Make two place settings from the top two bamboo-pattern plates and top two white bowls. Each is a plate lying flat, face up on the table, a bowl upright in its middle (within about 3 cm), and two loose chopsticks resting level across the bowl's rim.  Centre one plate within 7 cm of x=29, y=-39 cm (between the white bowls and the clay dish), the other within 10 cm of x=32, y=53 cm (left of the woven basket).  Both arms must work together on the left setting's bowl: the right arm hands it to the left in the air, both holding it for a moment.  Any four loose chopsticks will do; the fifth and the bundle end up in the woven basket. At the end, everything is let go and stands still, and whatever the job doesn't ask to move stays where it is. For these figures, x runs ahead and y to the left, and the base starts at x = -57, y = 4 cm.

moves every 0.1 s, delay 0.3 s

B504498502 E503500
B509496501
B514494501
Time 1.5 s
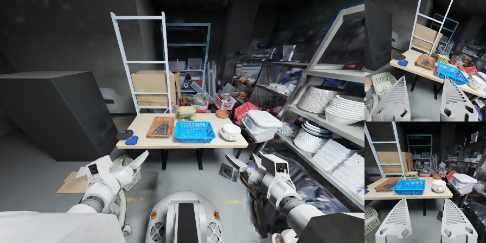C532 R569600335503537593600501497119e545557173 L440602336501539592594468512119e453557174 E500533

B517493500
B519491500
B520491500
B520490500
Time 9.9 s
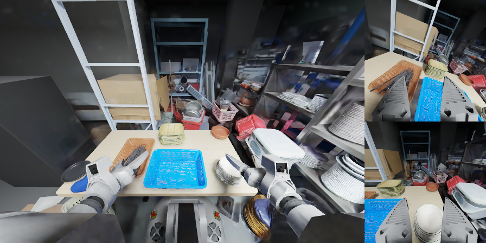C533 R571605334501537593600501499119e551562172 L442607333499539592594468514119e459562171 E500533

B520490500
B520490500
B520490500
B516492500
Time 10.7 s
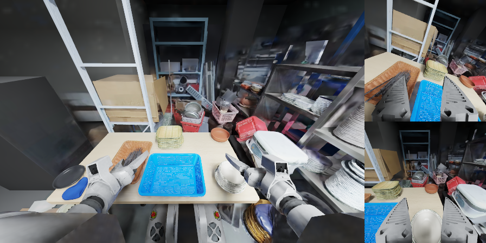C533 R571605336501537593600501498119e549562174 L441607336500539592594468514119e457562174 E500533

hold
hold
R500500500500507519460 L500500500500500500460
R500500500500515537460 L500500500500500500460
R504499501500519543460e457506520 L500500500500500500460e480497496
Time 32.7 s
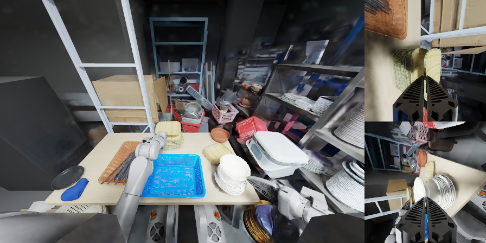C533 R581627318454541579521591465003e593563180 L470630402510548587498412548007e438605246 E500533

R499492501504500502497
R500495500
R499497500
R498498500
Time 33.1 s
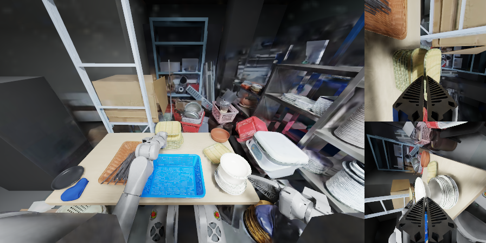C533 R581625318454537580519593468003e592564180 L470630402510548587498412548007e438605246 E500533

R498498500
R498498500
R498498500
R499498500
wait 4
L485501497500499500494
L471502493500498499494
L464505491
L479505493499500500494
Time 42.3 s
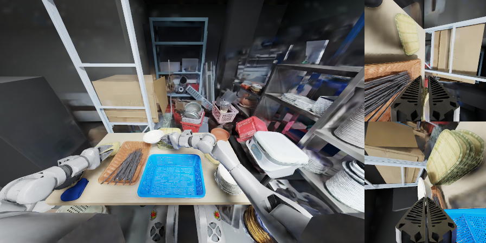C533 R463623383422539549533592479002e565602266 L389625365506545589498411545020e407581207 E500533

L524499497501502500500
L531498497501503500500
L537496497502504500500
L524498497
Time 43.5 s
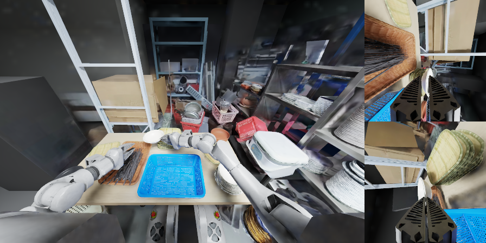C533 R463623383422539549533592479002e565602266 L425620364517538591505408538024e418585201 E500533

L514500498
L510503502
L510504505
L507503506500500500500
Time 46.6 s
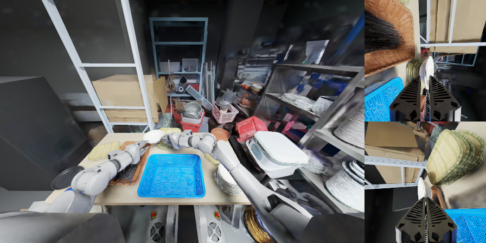C533 R463623383422539549533592479002e565602266 L443624373523539589502408540027e422592211 E500533

L501501505
L501501505
L501500504
L500499503500501499473
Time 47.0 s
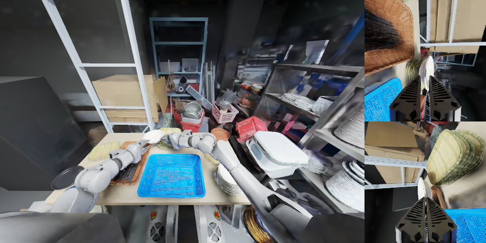C533 R463623383422539549533592479002e565602266 L444624375523539589501408540027e422593213 E500533

L500499501500501499473
L500499501501500500493
hold
hold
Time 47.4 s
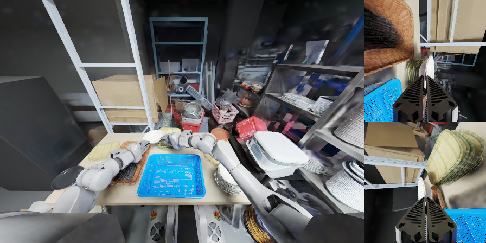C533 R463623383422539549533592479002e565602266 L444625376524539589501408540005e422594214 E500533

hold
hold
hold
hold
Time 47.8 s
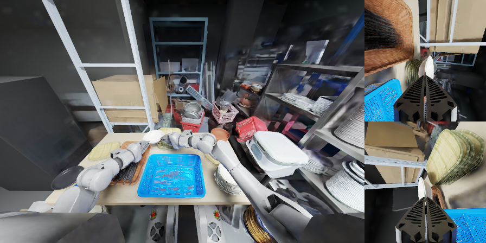C533 R463623383422539549533592479002e565602266 L444625376524538589501408539002e422594214 E500533

hold
R500500500500501500516
R500500500500501500516
R501500500499500500512
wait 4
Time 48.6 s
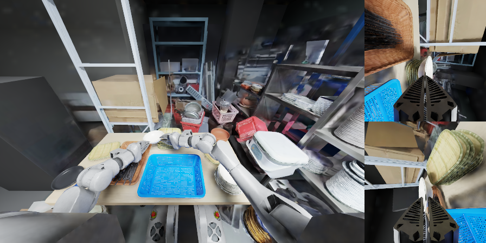C533 R463623383422539550533592478016e565602266 L444625376524538589501408539002e422594214 E500533

R510494494
R521489488
R523493483 L485501500500498500499
R522498482499501499500 L470502500500497501499
R522500483 L462502500500496501499
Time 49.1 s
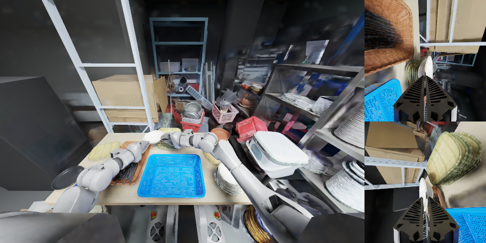C533 R466621383422539550532592478016e567603265 L444625376524538589501408539002e421594214 E500533

R513501489 L478501500
R517504487499502499500 L478501500500497500499
R525504482498503498500 L469500501501496500499
R531506479497504498500e524499473 L462501501501496501499
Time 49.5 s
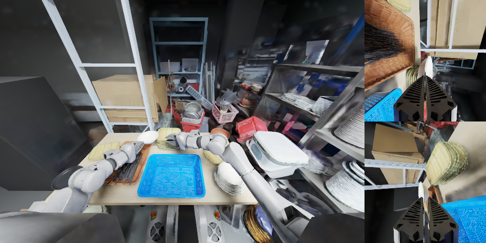C533 R475618377423540550533592478016e573603259 L433626376520539590500408539002e420593213 E500533

R521506485498503499500e520498481 L476501501
R523507486498503499500 L476500501500497501499
R528505483498504499500 L468499501501496501499
R531507479497504498500 L461500502501496500499
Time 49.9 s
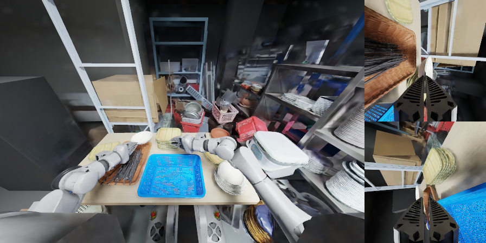C533 R483619372425542552534591475016e577604252 L423627376515538591499408539002e418591213 E500533

R520507484497502498500 L475500502
R520506484498502499500e519493482 L475499502501497501499
R527505483498504499500e523490476 L468499501501496501499
R532507480497504498500 L461500501500495501499
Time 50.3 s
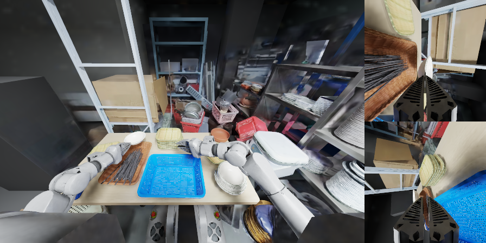C533 R494620365429545555535589472016e585602242 L410628376511539592498408539002e415590213 E500533

R520506484497503499500 L475499502
R519506484498503499500 L475498502501497501499
R527505482498503498500 L468499502501496501499
R530507478497504498500e519484472 L461500502501496501499
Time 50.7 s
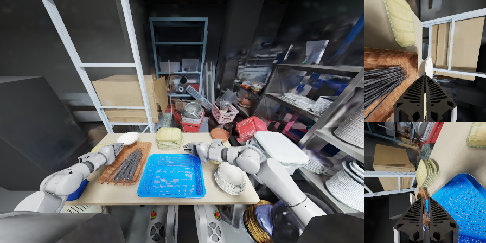C533 R504621360432547557535588468016e592599234 L398629376505539592497408539002e413589215 E500533

R518506483497502499500 L474498502
R519507483497502499500 L474498502501497500499
R527504483498503499500 L468498502501496500499
R528506477497503499500 L462499501501495501499
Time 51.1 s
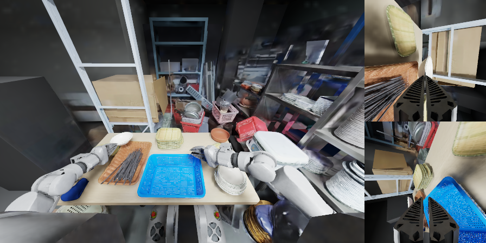C533 R514622355436550559536587465016e597595226 L387630377501538592497408538002e410588216 E500533

R517506481498502499500 L474497502501497501499
R516506481498502499500 L474498502501497501499
R524505481498503499500 L467499502501497501499
R528507477497503499500 L461499501501496501499
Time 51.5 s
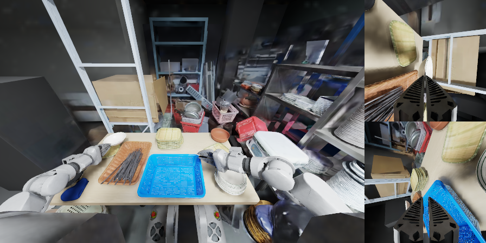C533 R525624348440553560536585461016e601589217 L374631377496538592495407538002e407587218 E500533

R517506482497502499500 L473497502501497501499
R517505482497502499500 L474500502501497501499
R525503481498503499500 L468504502501496501499
R529506477497504499500 L462505501501496501499
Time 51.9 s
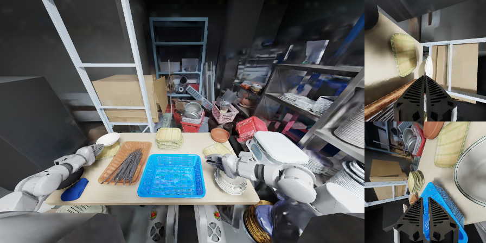C533 R535625342444555561536583458016e602584208 L362632377491537592495407537002e404586221 E500533

R516506482498502500500 L475501502
R516505483498502500500 L483506502500498501499
R526504481498503499500 L486513502
R530506478497504499500 L486519501501498500499
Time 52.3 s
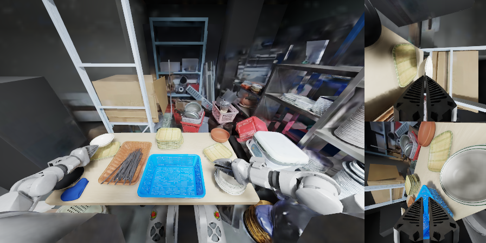C533 R545626337448558562536582455016e601579201 L352634377487537592494407536002e402585225 E500533

R518506483497503499500 L490511501
R519505484497503499500 L496512501
R526504482498503499500 L499516502
R529505478498503499500 L500522501
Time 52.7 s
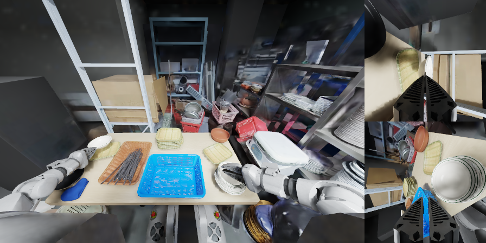C533 R555627330451560563536580451016e600574193 L345640377484536592494407536002e400584228 E500533

R519505484498502500500 L499512502
R519505484498503500500 L498502502
R527504482498504499500 L499497502
R531506478497504498500 L500497501
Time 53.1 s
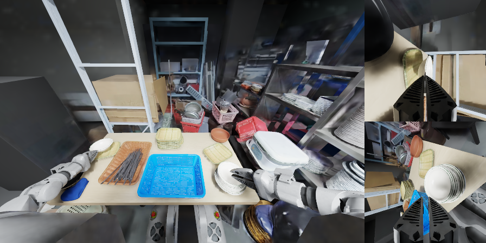C533 R565628324455562564535578449016e598569187 L345648377484536592494407536002e400585231 E500533

R519505484497503499500 L500498501
R516506487498502500500 L499498501
R519507487499502499500
R520508487498503499500
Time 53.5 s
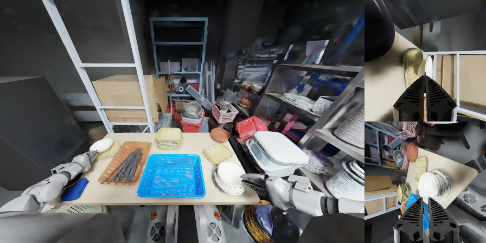C533 R575630318459565564535576445016e596565183 L345648377484536592494407536002e400585232 E500533

R516508489498502499500
R510505492
R505507496
R503510498
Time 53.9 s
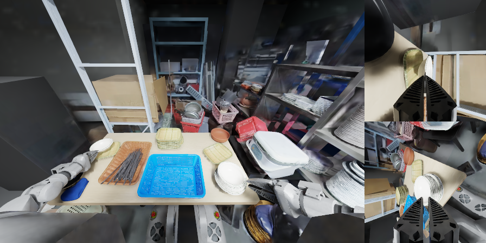C533 R582632313462566564534575443016e595563181 L345648377484536592494407535002e400585232 E500533

R500510500
R499507501
R499506501
R499507500
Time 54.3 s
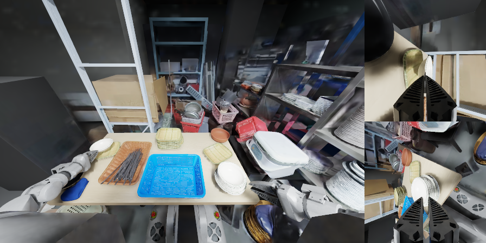C533 R584634312462567564534574442016e595563181 L345648377484536592494407535002e400585232 E500533

R499507500
R500506501500501500500
R500504501
R500502501
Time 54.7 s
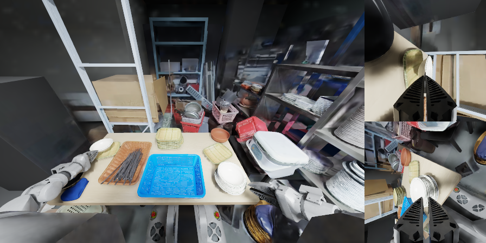C533 R584637312462567564534574442016e594564181 L345648377484536592494407535002e400585232 E500533

hold
hold
hold
hold
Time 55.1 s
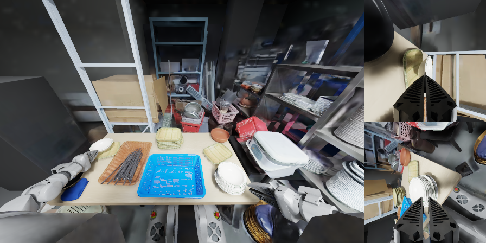C533 R584638312462567564533574442016e594565182 L345648377484536592494407535002e400585232 E500533

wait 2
R498503505 L502508500496500501499
R495506510 L504516499493500502499
R495508512 L505516500493500502499
R496508511 L504514500495500501499
R497508509 L502511501
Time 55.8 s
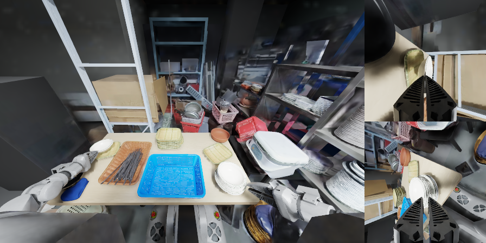C533 R583639313463567564533574442016e594566182 L345650377484539591494408538002e400585232 E500533

R497508508 L501511500
R499505506 L501509499
R500503505 L501507498
R501503501499500499483 L502505498499500500515
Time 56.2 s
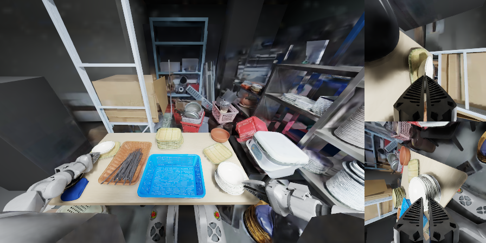C533 R580642318462567564533574442016e594569185 L346654377483543589496410543002e400585233 E500533

R502504499499500499483 L502505499499500500515
R501502499 L504498487499500500512
L506492475
R500490499506499504500 L510490469498504504500
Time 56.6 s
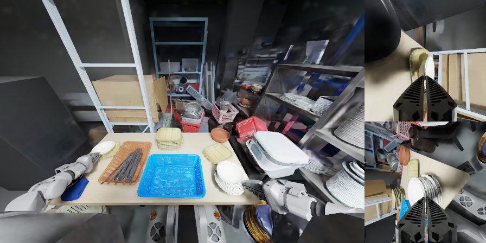C533 R580643319463567564533574442004e594570186 L346655377483543589496410543009e400585233 E500533

R500479500512499507496 L515493468496508508500
R501474497515500509496 L517495473495512511500
R501472496515501510497 L517497478495514513500
R501472496514501509497 L516497481495514514505
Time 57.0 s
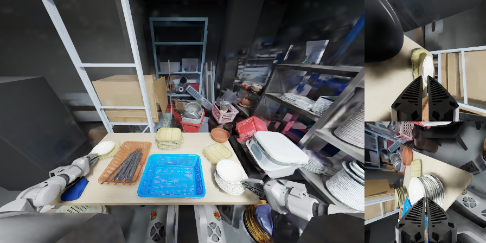C533 R580640320460561568531579447004e593571185 L348651369484544589501410544015e401583224 E500533

R501473498514500508497 L516497483496514513505
R501484499508500505497 L516497484496514513505
R502495499502500502497 L515498483495514514500
R501499499 L516497483495514514500
